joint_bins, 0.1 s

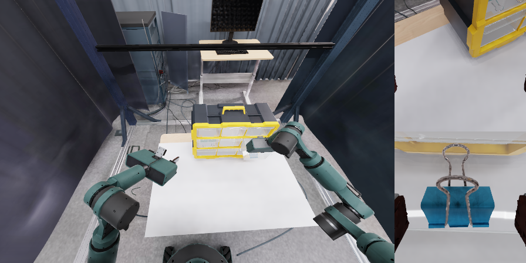R joints 152 -81 46 91 27 -104 -137, 608 -299 165, 28 2 -96, 5 -100 -1, 50. L joints -90 -117 156 -133 46 91 0, 529 112 266, 68 -35 -64, -46 -89 0, 62. Base. Camera 261 -2 754, 63 0 -78, 0 -100 0

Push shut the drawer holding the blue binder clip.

133 127 130 131 131 118 129 144 128 128 128 128 128 128 128 185 128 128 128
